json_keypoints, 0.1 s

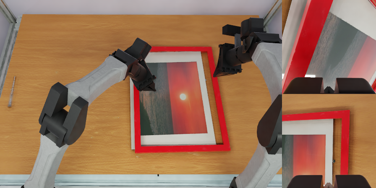R 422 -283 95, 30 29 -91, 5 -96 -29, 0. L 393 -58 30, 17 -41 -89, 39 -81 45, 0. Camera 18 5 843, 40 -1 -92, 0 -100 2
{"right": {"points": [385.7, -318.2, 203.4, 421.6, -273.5, 97.5, 422.7, -292.6, 91.7]}, "left": {"points": [372.3, -8.5, 137.5, 396.9, -66.2, 34.7, 389.2, -50.1, 25.8]}}

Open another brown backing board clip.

{"right": {"points": [386.7, -320.8, 170.7, 414.9, -272.8, 63.9, 415.7, -292.2, 57.4]}, "left": {"points": [372.4, -8.6, 137.6, 396.9, -66.2, 34.7, 389.1, -50.1, 25.7]}}
